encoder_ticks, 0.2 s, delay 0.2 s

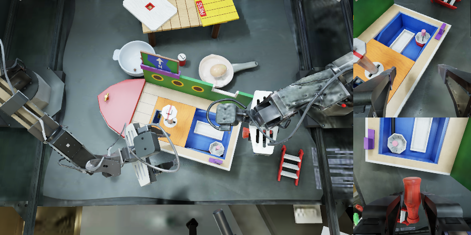R joints 25 -4 26 0 68 33, -138 -192 131, 0 -2 -100, 99 -12 1, 25. L joints -41 15 27 81 47 -119, -178 31 114, 26 -81 -53, -95 -31 0, 62. Camera -313 20 825, 30 -1 -95, 0 -100 1
2329,2003,2343,2048,2821,2425,25,1579,2218,2351,2965,2586,691,62

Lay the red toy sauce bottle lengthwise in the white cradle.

2340,2019,2309,2053,2826,1880,14,1579,2218,2351,2965,2586,691,63
